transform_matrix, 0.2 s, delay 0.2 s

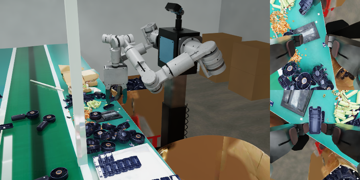R 414 -204 76, 14 9 -99, 54 -84 0, 42. L 446 -11 133, -7 -26 -96, -97 26 0, 95. Camera 949 1736 879, -32 -88 -34, -94 34 0
right matrix: 0.828 0.542 0.141 0.414 0.535 -0.840 0.086 -0.204 0.165 0.004 -0.986 0.076; gripper: 0.042
left matrix: -0.253 -0.965 -0.067 0.446 -0.930 0.262 -0.256 -0.011 0.265 -0.003 -0.964 0.133; gripper: 0.095

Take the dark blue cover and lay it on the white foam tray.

right matrix: 0.438 0.896 0.078 0.431 0.880 -0.445 0.165 -0.094 0.183 -0.004 -0.983 0.086; gripper: 0.041
left matrix: -0.254 -0.965 -0.067 0.446 -0.930 0.262 -0.256 -0.011 0.265 -0.003 -0.964 0.133
